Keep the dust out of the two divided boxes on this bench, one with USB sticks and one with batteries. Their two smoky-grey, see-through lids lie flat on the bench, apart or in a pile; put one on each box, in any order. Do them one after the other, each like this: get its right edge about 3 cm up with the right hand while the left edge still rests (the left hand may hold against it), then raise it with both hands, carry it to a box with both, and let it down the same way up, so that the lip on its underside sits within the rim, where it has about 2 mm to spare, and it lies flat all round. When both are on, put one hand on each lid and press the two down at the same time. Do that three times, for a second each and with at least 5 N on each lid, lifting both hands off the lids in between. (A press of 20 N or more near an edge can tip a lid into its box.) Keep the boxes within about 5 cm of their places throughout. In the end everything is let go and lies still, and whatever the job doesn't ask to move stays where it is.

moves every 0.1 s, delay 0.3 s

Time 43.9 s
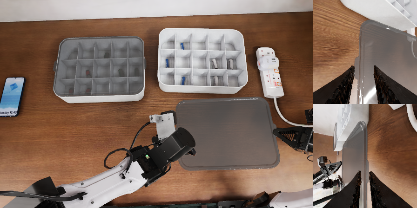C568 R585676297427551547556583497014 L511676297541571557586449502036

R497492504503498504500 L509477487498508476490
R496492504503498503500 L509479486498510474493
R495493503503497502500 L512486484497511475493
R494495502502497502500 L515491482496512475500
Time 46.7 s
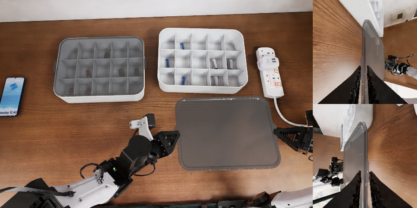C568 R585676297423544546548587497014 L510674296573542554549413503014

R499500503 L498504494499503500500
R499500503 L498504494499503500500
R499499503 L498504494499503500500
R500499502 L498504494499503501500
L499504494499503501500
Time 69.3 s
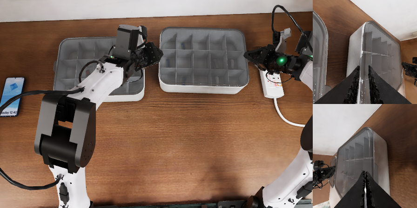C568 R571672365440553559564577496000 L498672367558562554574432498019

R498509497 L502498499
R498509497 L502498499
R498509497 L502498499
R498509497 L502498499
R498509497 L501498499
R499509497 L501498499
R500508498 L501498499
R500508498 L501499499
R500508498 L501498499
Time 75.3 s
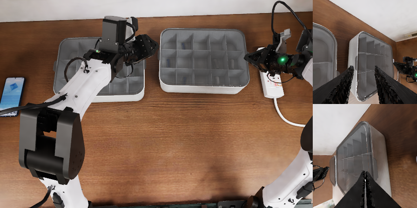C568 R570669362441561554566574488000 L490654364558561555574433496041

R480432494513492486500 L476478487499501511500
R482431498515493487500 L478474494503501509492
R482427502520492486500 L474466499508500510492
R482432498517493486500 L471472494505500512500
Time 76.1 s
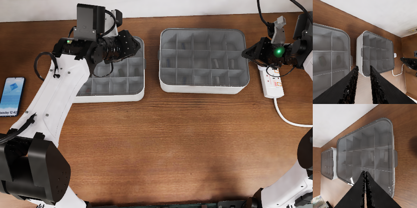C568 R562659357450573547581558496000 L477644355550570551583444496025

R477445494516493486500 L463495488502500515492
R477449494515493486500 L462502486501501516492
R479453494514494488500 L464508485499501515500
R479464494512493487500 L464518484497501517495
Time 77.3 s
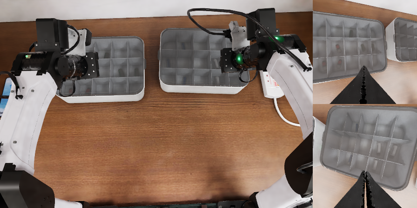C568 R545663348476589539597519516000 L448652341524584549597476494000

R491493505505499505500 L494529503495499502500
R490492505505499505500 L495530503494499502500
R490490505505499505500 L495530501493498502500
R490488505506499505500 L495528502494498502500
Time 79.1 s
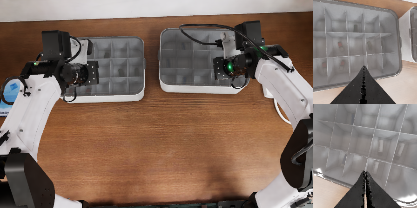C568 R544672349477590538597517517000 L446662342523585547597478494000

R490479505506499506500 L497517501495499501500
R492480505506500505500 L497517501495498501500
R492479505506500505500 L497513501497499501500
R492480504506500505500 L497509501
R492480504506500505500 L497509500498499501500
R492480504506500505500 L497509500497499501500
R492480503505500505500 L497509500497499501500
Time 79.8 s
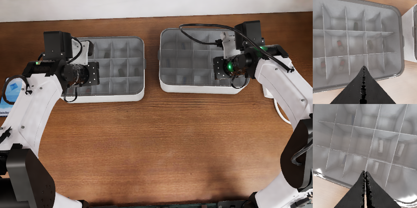C568 R544672349477590538597517517000 L446663342522586546597478494000

R492480503505499505500 L497509501
R492480503505499505500 L497509501
R492480503505499505500 L497509500
R492480503505499505500 L497509500
R492480503505499505500 L497509501
R492480504506499505500 L497509501
R493481503505500504500 L497509501
R494481503505500504500 L497509501
R495482503505500503500 L497509500
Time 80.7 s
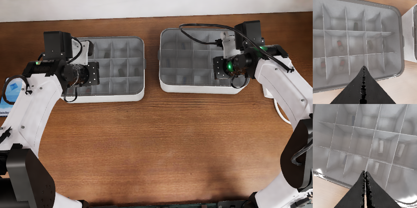C568 R543671349476589538597518517000 L446663342522586546597478494000

R496482503505500503500 L497507501
R496482503505500503500 L498503501
R496482503505500503500 L499502501
R496482503505500503500 L499502501
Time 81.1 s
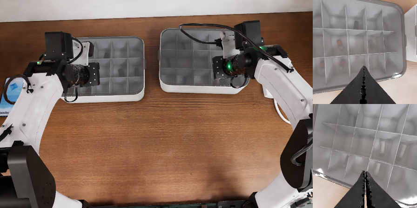C568 R543671350476589538597519517000 L446665342522587544597478495000

R496482503505500503500
R496482503505500503500
R497485502504500502500
R498491501
R499497501
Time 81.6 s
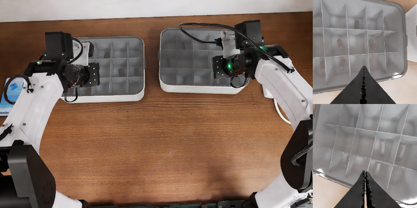C568 R542668350474588541596520517000 L446665342522587544598478495000

hold
L500498501
L500498501
L500498501
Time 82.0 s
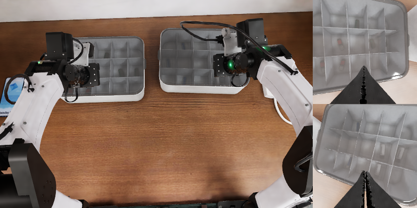C568 R542667350474587543596521518000 L446666342521588543598479495000

R499506501501499500500 L499504502501499500500
R499513501 L499511503502499500500
R500521497 L499517501
R501528491496499500500 L499526494497499500500
R503533486492499498500 L499534485491499501500
R504538482488500497500 L498536481489499501500
R506544480486500496500 L498536479488499501500
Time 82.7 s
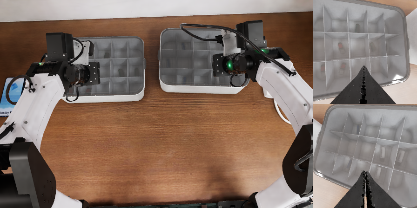C568 R542669351473585545596521518000 L446668344521586546598479495000

R507551477483500495500 L498539475486499501500
R507545480485500495500 L498540475486499501500
R507544480486500495500 L498540476486499501500
R507544481486500495500 L498540475486499501500
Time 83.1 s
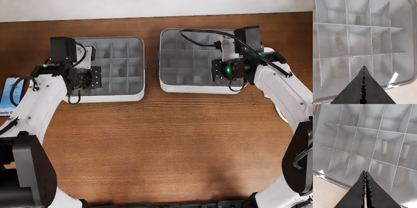C568 R542673349473587541596521518000 L445672343521588543598479495000

R507545480485500495500 L498541475486499501500
R507546479485500495500 L498542474485498501500
R506547479485500496500 L498543474485499502500
R506548479485500495500 L498544473485498502500
R507549478484500495500 L498544473484498502500
R507550477484500495500 L497545472484498502500
R507550477484500495500 L497546472484498502500
R506530483488500496500 L498527478488499501500
R504511489492500497500 L498507484492499501500
R502491495497500498500 L499489490497499501500
R501473503502500500500 L499471499502499500500
R499454513508499501500 L499453508509500500500
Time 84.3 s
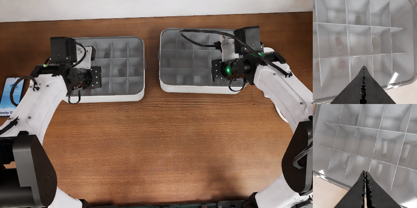C568 R542673348473588539596521517000 L445671342521589541598479496000

R498437521514500502500 L500435518515500500500
R499465514510500501500 L501459513512500500500
R500503503502499500500 L501492505507500499500
R501533497496499499500 L502520497500500499500
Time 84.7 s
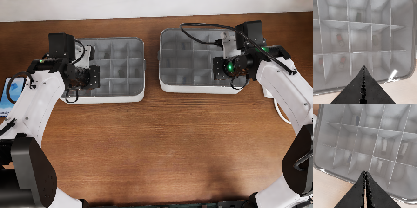C568 R542661351473585544596521518000 L445663343520588543598480496000

R501542493493499499500 L502529491497500499500
R502543493493500499500 L502529492497500499500
R502541494493500498500 L502528493497500499500
R502540493493500498500 L501528492496500499500
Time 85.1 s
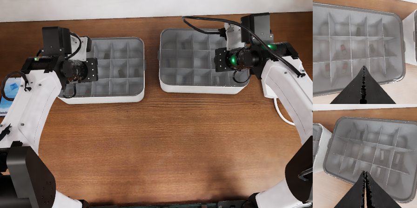C568 R541662352472583548596521519000 L445663344520586547598480495000

R504544488489500497500 L501532486492500499500
R506549482486500496500 L500535481489499500500
R507553479483500495500 L499536478488499500500
R508554476482501494500 L499540475486499501500
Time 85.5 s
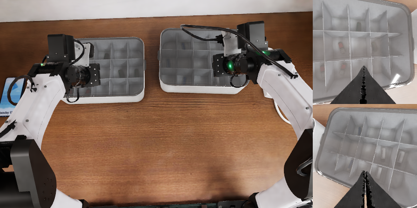C568 R541668351472584546596521519000 L445670344520587545598480496000

R508544481486501495500 L500540475486499500500
R508544481486501495500 L500540475486499500500
R507545480485500495500 L500540475486499500500
R507546480485500495500 L499541474486499500500
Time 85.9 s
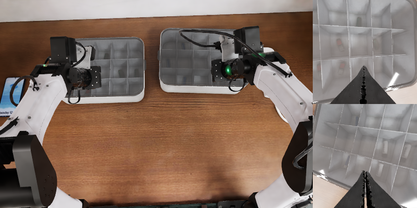C568 R541673349473587541596522518000 L445672343520588543598480496000

R507546480485500495500 L499542474485499501500
R507547480485501495500 L499543473485499501500
R508547480485501495500 L499543473485499501500
R508549479484501495500 L499544472485499501500
R508550478484501495500 L499545472484499501500
R508550478484501495500 L499546471484499501500
R507530484488500496500 L499527477488499500500
R505510489492500497500 L500507483492499500500
R503491496497500498500 L500489490497500500500
R502473505503500499500 L501471498502500500500
R501454514509500500500 L501453508509500499500
R499438521514500501500 L501435518516500499500
R500466514509500500500 L501458513513500499500
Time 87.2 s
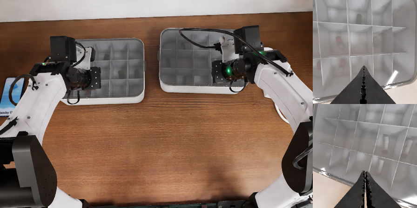C568 R542672346473589536596522517000 L445671340520591537598480497000

R501503504502500500500 L502491504506500499500
R502533497496500499500 L503520496499500498500
R502542494494500498500 L503529493497500498500
R502542493493500498500 L503532492496500498500
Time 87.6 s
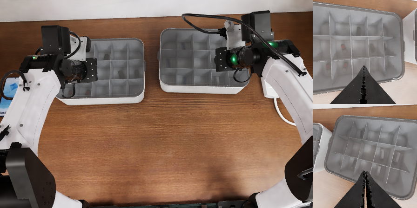C568 R541659352472583548596521519000 L445660345519586547598481495000

R502540494493500498500 L502529493497500499500
R503540493493500498500 L502527492496500499500
R504545487489500497500 L501530486493500499500
R506549482485500496500 L501534481490499500500
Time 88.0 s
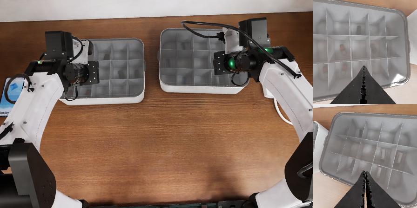C568 R541665352472584547596521519000 L445667344519586546598481495000

R507552479484501495500 L500537479488499500500
R508554477483501494500 L499540476486499500500
R508544480486501495500 L500540476486499500500
R508544480486501495500 L500540476486499500500
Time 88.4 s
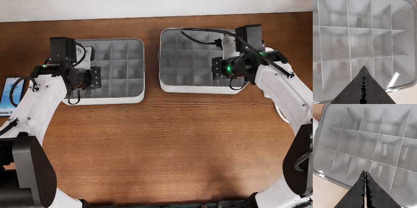C568 R541673349473587541596522518000 L445672343520588543598480496000

R508545480485500495500 L500540476486499500500
R508546479485500495500 L500541476486499500500
R507546479485501495500 L500542476486499500500
R508547480485501495500 L500543475485499500500
R508548479485501495500 L500544474485499500500
R508549478484501495500 L500544474485499500500
R508550477484501495500 L500545473484499500500
R508551477483501494500 L500546473484499500500
R507531483488500496500 L500527479488499500500
R505510490493500497500 L500507485493499500500
R504491496497500498500 L501489491497500500500
R502473503502500499500 L501471499502500499500
R501454513508500500500 L502453508509500499500
R500438521514500501500 L502435519515500499500
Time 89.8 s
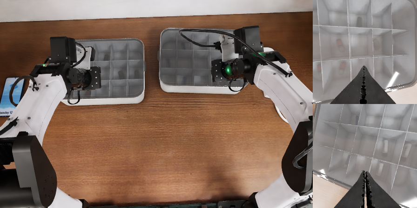C568 R542673347473589537596522517000 L445671340520590539598480497000

R500427511512500501525 L501420510514500499525
R501425497506500500525 L502414498510500499525
R501456494504500500539 L503444494508500499540
R501485499505500500526 L503474498509500499526
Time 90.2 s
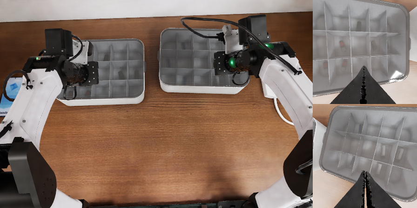C568 R541658350472585544596521519010 L445659343519588543598480496009

R501512497501500499512 L503500495505500499512
R501525493496500499500 L503512491
R502523493496500499500 L503511490
R502517495 L503505492
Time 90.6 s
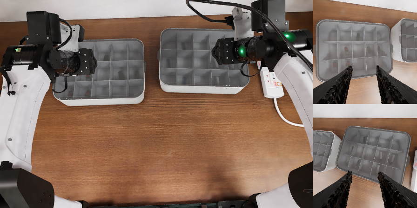C568 R541646350472582550596521520050 L444647343519585549598481495049

R502515495 L503501493
R502514494 L503501493
R501512495 L503502493
R502511495 L503502492
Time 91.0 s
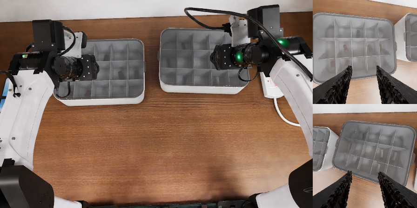C568 R541652348472583548596521520050 L445653341519586548598481495049

R501509496 L503499493
R501507496 L503496494
R501505497 L502494495
R501505496 L502494495
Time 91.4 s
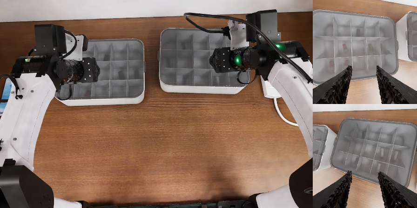C568 R541654348472583548596521520050 L445655341519586547598481496049

R502505496 L503495495
R501504497 L503495495
R501504497 L502495495
R501505497 L502495495
R501504497 L503495495
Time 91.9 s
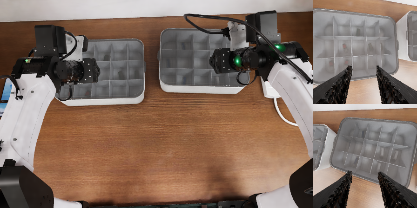C568 R541654348472583548596521520050 L445655341519586548598481496049

R501504497 L503495495
R501504497 L502495495
R501504497 L502494495
R501504497 L503494495
R501504498 L503495496
R501503498 L502494496
R501502499 L502494495
R501502499 L503494495
L503495496
L502494495
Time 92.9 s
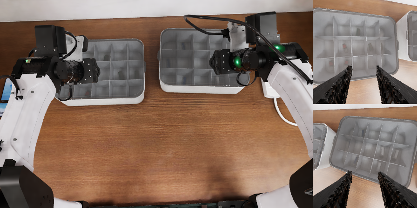C568 R542654347472584547596521519050 L445655341519586548598481496049

L502494495
L503494496
L503495495
L502494495
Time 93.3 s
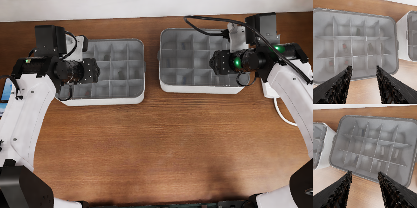C568 R542655347472584547596521519050 L445655341519586548598481496049

done
